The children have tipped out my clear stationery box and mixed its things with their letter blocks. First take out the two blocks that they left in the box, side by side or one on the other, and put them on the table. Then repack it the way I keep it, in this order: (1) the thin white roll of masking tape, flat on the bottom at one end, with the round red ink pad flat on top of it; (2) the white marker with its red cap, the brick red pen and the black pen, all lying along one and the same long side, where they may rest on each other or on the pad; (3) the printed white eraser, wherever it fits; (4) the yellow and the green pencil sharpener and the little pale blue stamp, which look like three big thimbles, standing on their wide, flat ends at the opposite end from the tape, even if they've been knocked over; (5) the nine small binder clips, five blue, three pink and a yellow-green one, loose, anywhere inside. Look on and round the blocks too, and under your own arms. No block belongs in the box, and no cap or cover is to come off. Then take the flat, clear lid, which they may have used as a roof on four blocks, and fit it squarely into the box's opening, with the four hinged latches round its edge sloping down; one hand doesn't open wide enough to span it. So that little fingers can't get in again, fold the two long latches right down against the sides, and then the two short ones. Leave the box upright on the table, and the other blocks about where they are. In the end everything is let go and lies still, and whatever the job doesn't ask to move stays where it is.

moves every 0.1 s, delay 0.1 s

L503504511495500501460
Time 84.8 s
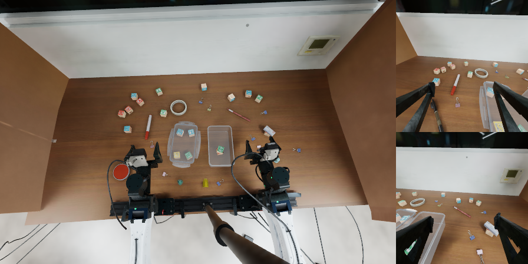C569 R566681314486510599599498514096 L445683308489512599599494512096

L506508523489501503460
R495502500496501501460 L507516533482501504460
R490505500492501502460 L506509537482500505470
R492503500491503502480 L504493533490500505480
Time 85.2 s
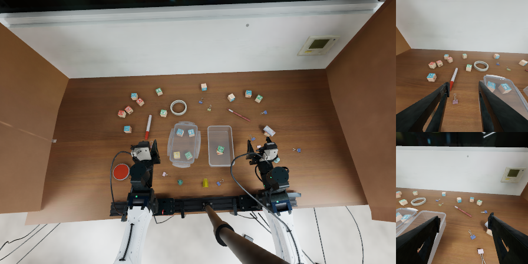C569 R564683314484513598599498516067 L448690315492528596599497510039

R494495501490507503500 L504491535491501505495
R492488502490509504500 L505494538490502505500
R493488503491509505500 L506492536492502505500
R495490503490512505500 L508495537491503505500
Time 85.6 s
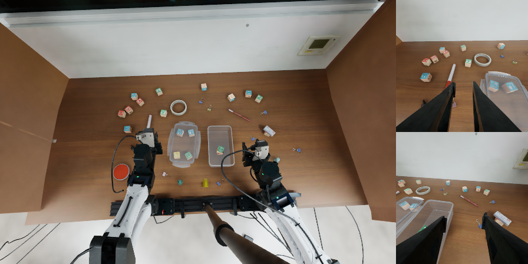C569 R557689313483533593598501517057 L450694326493547588600502507027

R493491503489513506500 L508497539489504505500
R492488504492512506500 L507495537491503505500
R491487506492513507500 L508495539490504504500
R488488505491513507500 L509498541488505504500
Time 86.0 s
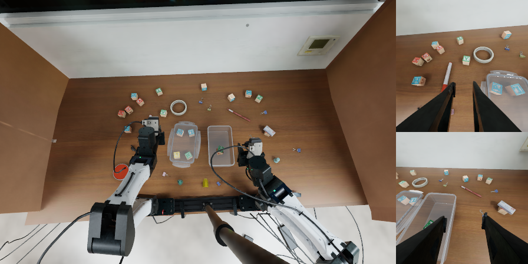C569 R554691312489547588599503511057 L452698335494560580600506504027

R488487506493512507500 L508496539491505503500
R486487506493512508500 L510497540491506503500
R484487506491513508500 L512499542489507502500
R483487507493511508500 L512498539491507502500
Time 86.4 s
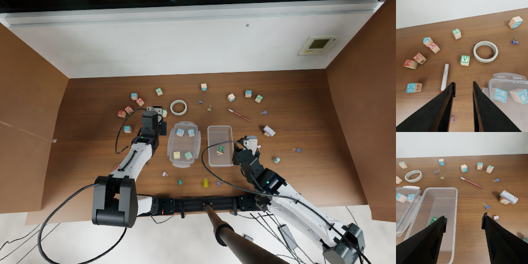C569 R550693312496561579600504502057 L453701345494573568600509500027

R481488508493512508500 L512499540491508501500
R479492506491512507500 L513500542488509501500
R480490507493511507500 L512500540491508500500
R478492507492511507500 L512501541491508499500
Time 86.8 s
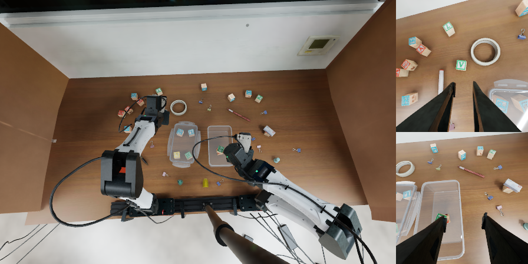C569 R544695312504574567600504491057 L456705357496585553599510491027

R475494505490511507500 L513502542488509499500
R475495506492509507500 L512501540491508499500
R474498505492510507500 L511504540491508498500
R475499504491510505500 L510505536490508498500
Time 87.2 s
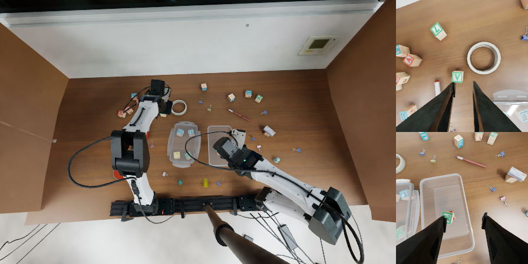C569 R540697312509582556598502481057 L459707367499593537598507484027

R474501505491510505500 L511506539492508498500
R479497505495507506500 L509504527496506498500
R482500505497506505500 L507506520497505498500
R484502504498505504500 L505507516496504498500
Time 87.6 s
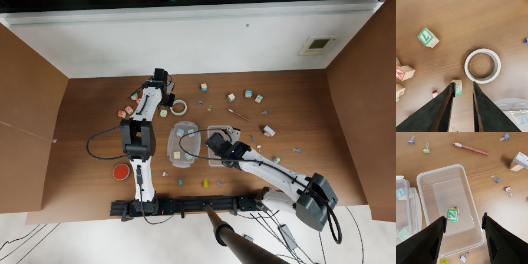C569 R536699312512588546596500474057 L461710374501596527598505479027

R485505504497504503500 L505510517496504499500
R486504504498503502500 L505513513496504499500
R486501505499503503500 L504511511497503499500
R487500505499503502500 L504508511498503498500
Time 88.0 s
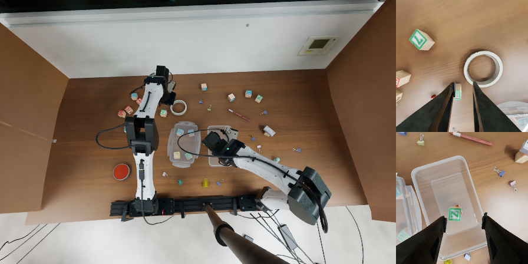C569 R533704311514590541595499470057 L461714377502598519597503476027

R487500505500502502500 L504506512499503498500
R487500505500502502500 L504508511498503498500
R487500505500502502500 L504509510498503498500
R488497506501502503500 L503507508
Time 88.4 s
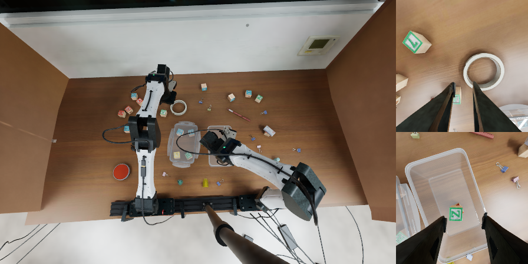C569 R533706311515591538595498468057 L462715379502599516597502475027

R489495506502501502500 L503504506
R490493506502500502500 L502501505
R491493507502500502500 L502500505
R491493506502500502500 L502501505
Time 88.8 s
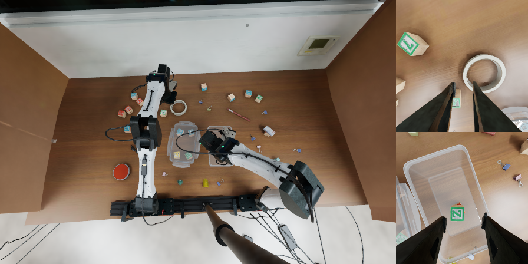C569 R532706311515592537594498467057 L462717379503599515597501474027

R492493506 L502501504
R494495505 L501502503
R497497503 L500502502
R498499501
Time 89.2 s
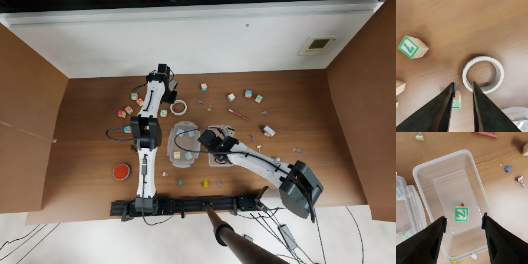C569 R530705312514592538594500467057 L463717380504599516596501473027

hold
hold
hold
hold
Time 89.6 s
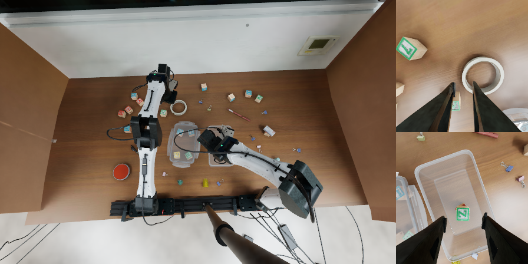C569 R529705312513592538594500467057 L463717380504599516596500473027

R502507501493501502500
R503515501485501505500
R502514500486500505500
R500515498491499504500
R497514498496498503500
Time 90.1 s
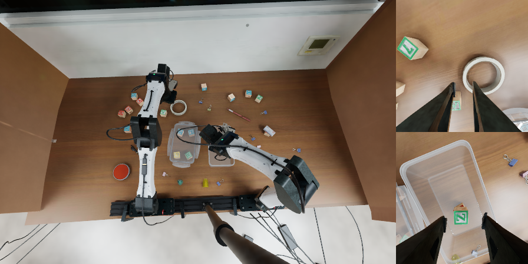C569 R531708313512595529593499464057 L463717380504599516596500473027

R498515499498498502500
R502517496497498501500
R505518494496499500500
R507519492496499499500
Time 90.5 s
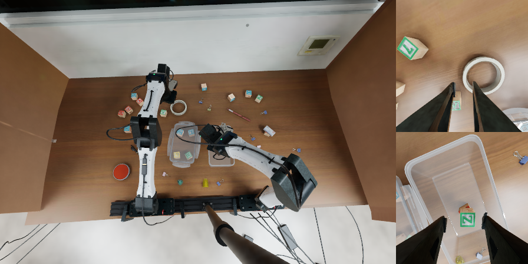C569 R528710314509595529594502465057 L463717380504599516596500473027

R507519493496499498500
R508518493496499498500
R508516493497499499500
R508513493497499499500
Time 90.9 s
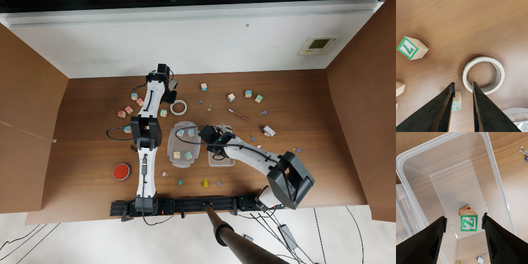C569 R528713314509595529594502465057 L463717380504599516596500473027

R508510493497499499500
R507509493497499499500
R507509493497499499500
R507509494497499499500
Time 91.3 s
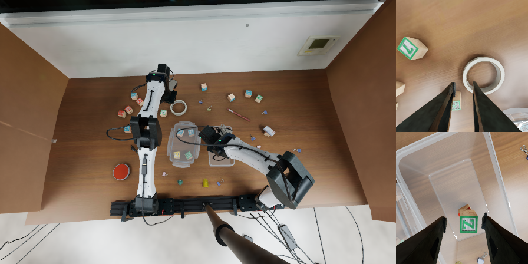C569 R528714314509596528594502465057 L463717380504599516596500473027

R505506495497499499500
R503503498
R502502499
R502502499
